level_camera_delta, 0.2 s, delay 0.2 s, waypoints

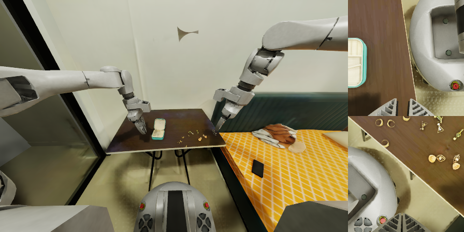R 247 341 426, -15 98 14, 70 0 72, 0. L -192 427 491, 17 98 -1, -7 0 -100, 11. Base. Camera 580, 1 53 85, 100 -1 0

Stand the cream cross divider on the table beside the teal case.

R500501499499500500500 L499500501500500500501 B519505500
